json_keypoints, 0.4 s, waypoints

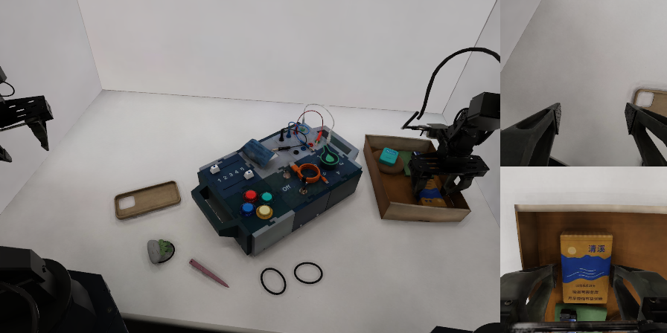R 414 -365 20, -1 -1 -100, -12 99 0, 58. L 271 479 181, 14 9 -99, 57 -82 1, 59. Camera -95 -9 586, 68 10 -72, 14 -99 0
{"right": {"points": [416.1, -364.5, 140.4, 419.0, -404.1, 20.6, 409.7, -326.3, 20.2]}, "left": {"points": [254.7, 468.8, 298.9, 293.8, 446.5, 180.8, 248.9, 511.7, 180.2]}}

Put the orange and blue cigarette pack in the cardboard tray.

{"right": {"points": [411.6, -356.5, 217.3, 416.0, -395.6, 97.5, 405.5, -318.3, 97.2]}, "left": {"points": [255.0, 469.0, 299.1, 293.9, 446.8, 181.0, 249.2, 511.8, 180.4]}}
